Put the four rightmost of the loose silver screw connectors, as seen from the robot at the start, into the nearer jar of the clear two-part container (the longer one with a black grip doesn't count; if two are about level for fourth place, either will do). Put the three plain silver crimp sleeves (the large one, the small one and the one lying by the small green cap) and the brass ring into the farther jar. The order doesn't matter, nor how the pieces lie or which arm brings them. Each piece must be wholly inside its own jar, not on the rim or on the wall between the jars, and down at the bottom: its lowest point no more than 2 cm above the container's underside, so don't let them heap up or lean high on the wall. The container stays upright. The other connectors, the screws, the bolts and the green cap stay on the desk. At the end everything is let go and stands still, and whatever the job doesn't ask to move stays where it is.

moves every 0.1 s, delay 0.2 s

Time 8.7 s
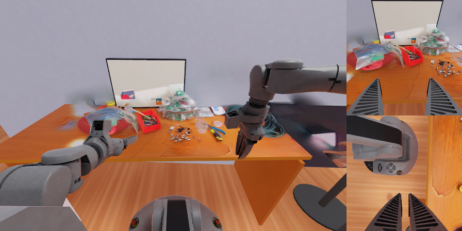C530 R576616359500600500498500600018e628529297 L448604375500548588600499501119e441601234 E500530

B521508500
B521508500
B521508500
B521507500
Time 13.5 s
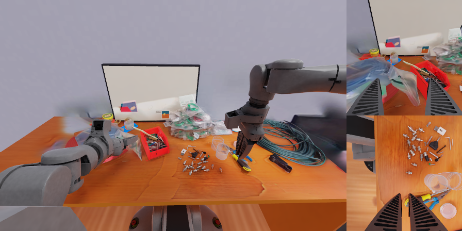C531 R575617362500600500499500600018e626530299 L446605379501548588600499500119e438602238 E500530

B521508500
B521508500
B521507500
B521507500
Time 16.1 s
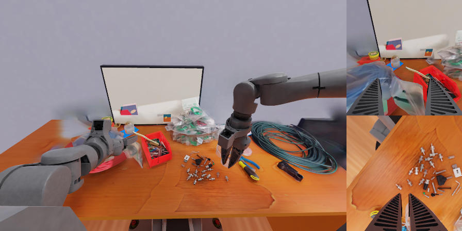C530 R558626356500600500435500576018e618523299 L442603376501548588600499500119e433600234 E500530

R491511499500480500500e493488509
R491504505502481500500
R493504503501484501500
R495505500500487501500
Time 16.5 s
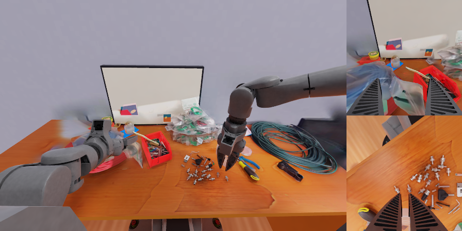C530 R555631356500600500414500552018e616521302 L442603376501548588600499500119e433600234 E500530

R495507499500488500500e493492507
R495507499500488500500e492490508
R494502504501488500500
R495502503501491500500
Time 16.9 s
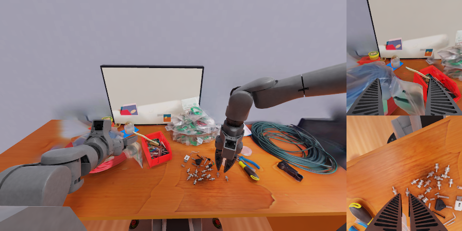C530 R553633355500600499407500536018e614519304 L442603376501548588600499500119e433600234 E500530

R498502501500495500500
R499502500
hold
R499501499
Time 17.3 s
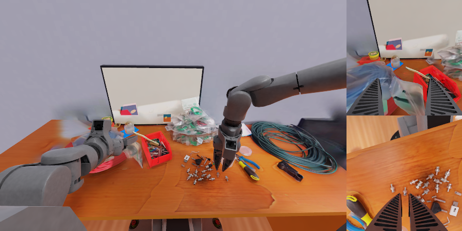C530 R552633356500600499404500528018e612518306 L442603376501548588600499500119e433600234 E500530

R499501500
hold
R499508500
R499514500
R499518500
R500518500
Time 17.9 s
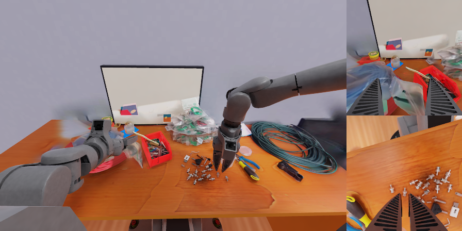C530 R552635356499600500404500528018e612519306 L442603376501548588600499500119e433600234 E500530

R501515500
R501512500
R500509500
R500506500
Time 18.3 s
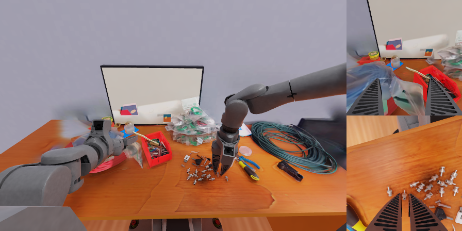C530 R552641356499600499404500528018e611521308 L442603376501548588600499500119e433600234 E500530

R501504500
R501503500
hold
hold
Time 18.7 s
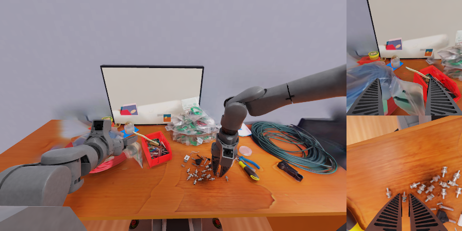C530 R551643356499600499404500528018e610522308 L442603376501548588600499500119e433600234 E500530

R501501501501501500495
R501501501501501500495
R500500500500500500494e500495501
R500500500500500500495e499495501
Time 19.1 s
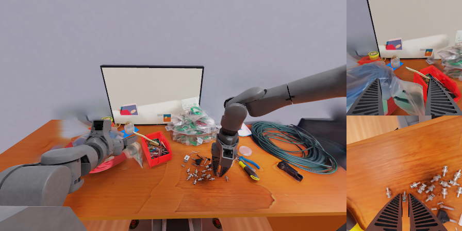C530 R552643356500600500404500528015e610522308 L442603376501548588600499500119e433600234 E500530

R499498501501500500495
R499499500501500500495
R501499501500500500495
R501500501500500500495
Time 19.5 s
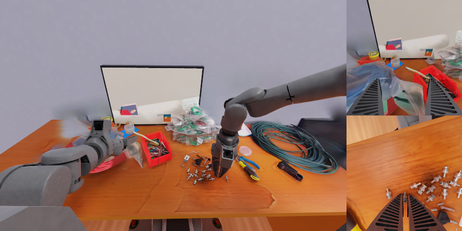C530 R551644356500600500404500528011e610521308 L442603376501548588600499500119e433600234 E500530

R500489500500500500507
R500478499
R504466503
R505459507
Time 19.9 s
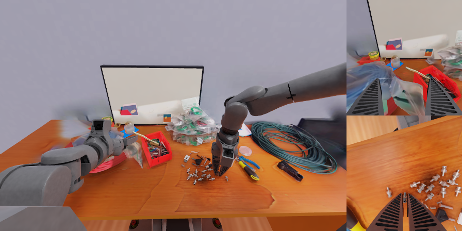C530 R552640356500600500404500528011e611519307 L442603376501548588600499500119e433600234 E500530

R511461515
R516465520
R521479524
R521491524e495492504
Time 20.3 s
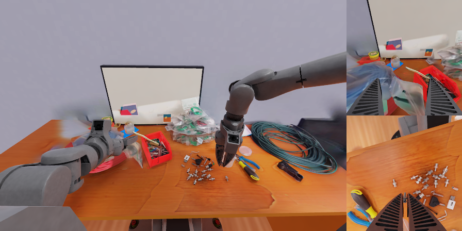C530 R556626361500600500404500528011e612514306 L442603376501548588600499500119e433600234 E500530

R518497519e494494505
R508496512
R506499509
R507502509
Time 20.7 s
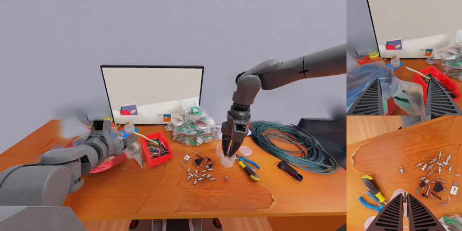C530 R563623368500600500404500528011e611512307 L442603376501548588600499500119e433600234 E500530

R507503509
R506503507
R505502506
R504502505e496497503
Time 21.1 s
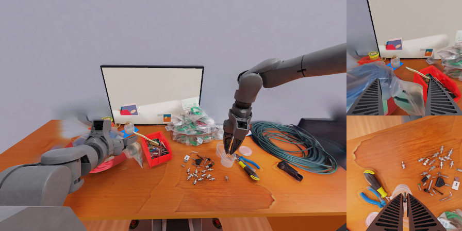C530 R566623372500600500404500529011e610513308 L442603376501548588600499500119e433600234 E500530

R504502505e496496503
R504500505
R503500505
R503501503
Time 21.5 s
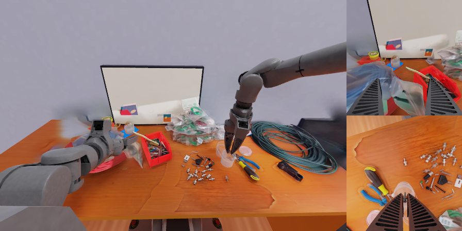C530 R568624374500600500404500528011e609513309 L442603376501548588600499500119e433600234 E500530

hold
hold
R499501499
R499501499
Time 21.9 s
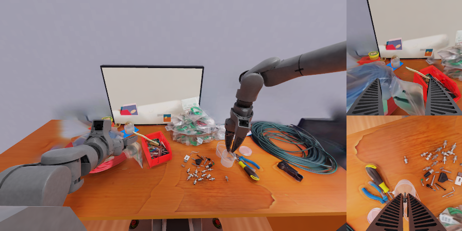C530 R569624375500600500404500528011e608513309 L442603376501548588600499500119e433600234 E500530

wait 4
R500509500
R500517500
R501519500
R501516500
R501511501
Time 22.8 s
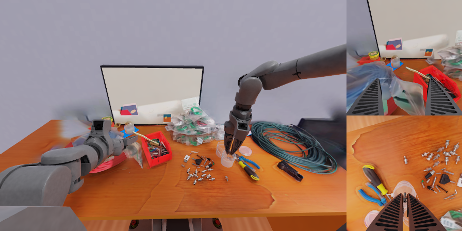C530 R568628375499600500404499528011e608514310 L442603376501548588600499500119e433600234 E500530

R501508501
R501504501
R501502501
R501501501500500500514
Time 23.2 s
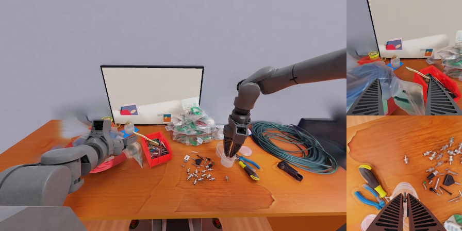C530 R568632374499600500404499528011e607516310 L442603376501548588600499500119e433600234 E500530

hold
R500500501500500500496
R500500501500500500494
hold
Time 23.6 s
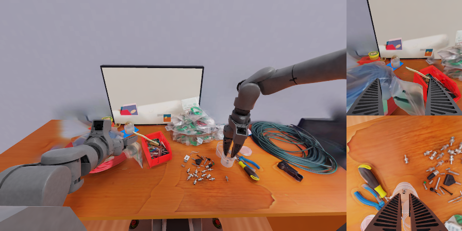C530 R568633375499600500404499528018e607517311 L442603376501548588600499500119e433600234 E500530

hold
hold
hold
hold
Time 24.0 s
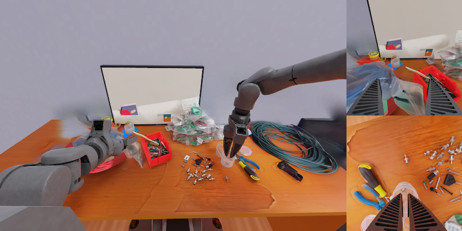C530 R568633375499600500404499528014e607516311 L442603376501548588600499500119e433600234 E500530

R499485499500497500500
R499470498500494500500
R496469488501493500508
R492477476501493500508
R495486478500495499505
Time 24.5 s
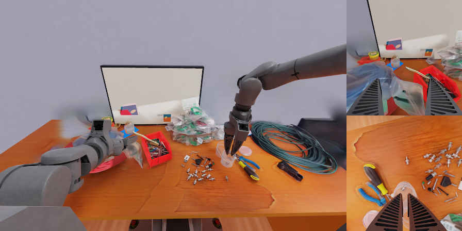C530 R568626373499600500403499522015e608514310 L442603376501548588600499500119e433600234 E500530

R496500479500496499500
R495513476501496500500
R494516474500496500500
R495509484
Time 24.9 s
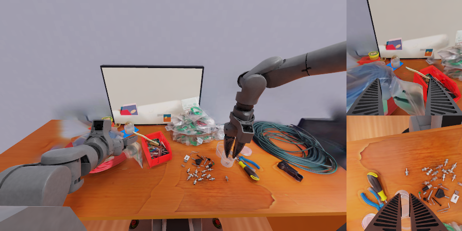C530 R564625362500600500401500513021e612510305 L442603376501548588600499500119e433600234 E500530

R497509489500498500500
R498511489501497500500e506508494
R497511488
R498510489500499500500
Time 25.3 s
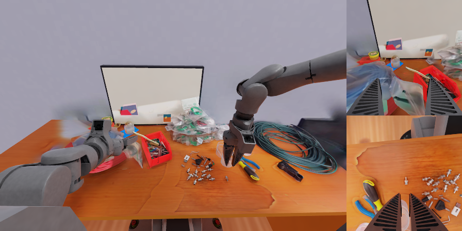C530 R562629357500600500400500508021e614512303 L442603376501548588600499500119e433600234 E500530

R500508492
R500507493499499500500
R500506494
R500506493
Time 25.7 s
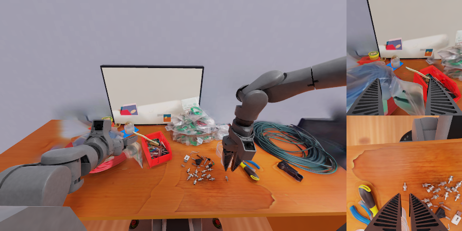C530 R561631354500600500400500507021e616514302 L442603376501548588600499500119e433600234 E500530

R500506493500499500500
R500506494
R500504496
R501502498
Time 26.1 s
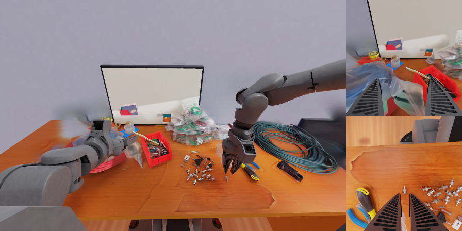C530 R560633351500600500400500505021e616515301 L442603376501548588600499500119e433600234 E500530

hold
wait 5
R500507501
R499513501
R499517500
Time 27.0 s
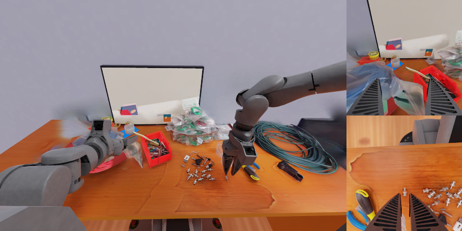C530 R561635351499600500400499505021e616515301 L442603376501548588600499500119e433600234 E500530

R499517500
R500514500
R500511499
R500508500
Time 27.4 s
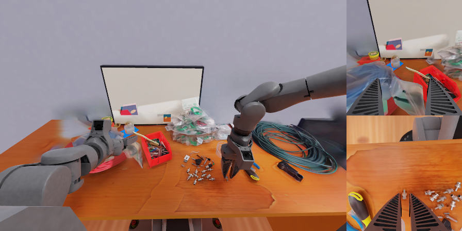C530 R560641351499600500400499505021e615518302 L442603376501548588600499500119e433600234 E500530

R500506500
R500504500
R500502500
hold
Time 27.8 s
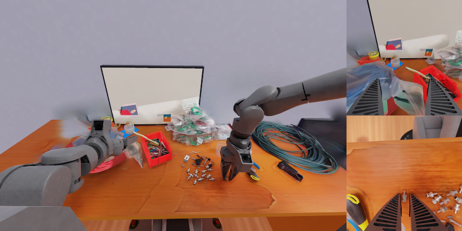C530 R560643351499600500400499505021e615519303 L442603376501548588600499500119e433600234 E500530

hold
R500500500500500499495
R500500500500500499495
R500500499500500500494
R500500499500500500494
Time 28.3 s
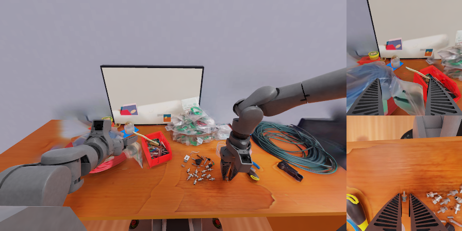C530 R560643352500600500400500505018e615519303 L442603376501548588600499500119e433600234 E500530

R500500499500500500495
R500500500500500500495
R501500500500500500495
R501500500500500500495
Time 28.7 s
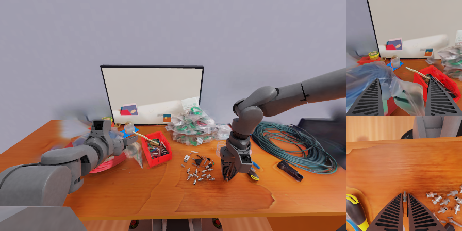C530 R560643351500600500400500505011e615519303 L442603376501548588600499500119e433600234 E500530

R501489501500500500507
R501478502
R501470507500507500500
R502467512500514500500
